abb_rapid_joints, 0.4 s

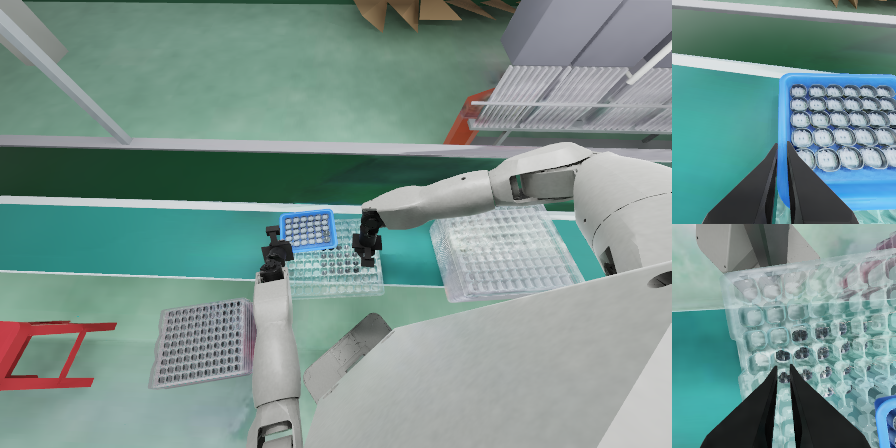R joints -31 -57 79 93 22 12 57, 345 -244 53, -25 23 -94, 68 73 0, 14. L joints 5 5 -28 -74 3 25 6, 585 -33 62, 65 -40 -64, -52 -86 1, 11. Torso joints -158. Base. Head -38 63. Camera 185 10 900, 35 -27 -90, -62 -78 -1
T_ROB_R: MoveAbsJ [-31.4,-56.8,78.6,93.3,22.2,12.1,56.8], vmax, fine, tool0;
T_ROB_R: g_MoveTo 14.0;
T_ROB_L: MoveAbsJ [4.7,5.2,-28.0,-73.9,3.4,25.4,5.8], vmax, fine, tool0;
T_ROB_L: g_MoveTo 10.7;
Set_torso [-158.0];
Set_base [0.0,0.0,0.0];
Set_head [-37.8,63.2];

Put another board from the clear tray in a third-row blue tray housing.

T_ROB_R: MoveAbsJ [-30.7,-56.3,78.5,92.5,22.1,11.9,55.6], vmax, fine, tool0;
T_ROB_R: g_MoveTo 15.0;
T_ROB_L: MoveAbsJ [4.6,5.3,-27.9,-74.3,3.5,25.8,5.9], vmax, fine, tool0;
T_ROB_L: g_MoveTo 3.5;
